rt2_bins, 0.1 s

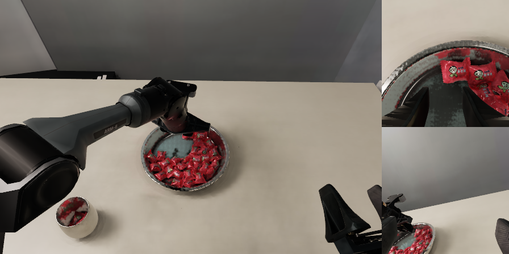R 182 -258 225, 98 19 1, 19 -92 -34, 100. L 453 20 58, 41 -11 -90, -24 -97 0, 34. Camera 2 -6 581, 66 0 -75, 1 -100 1

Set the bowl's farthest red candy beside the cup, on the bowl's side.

0 128 128 128 128 128 128 0 129 127 127 128 128 128 168
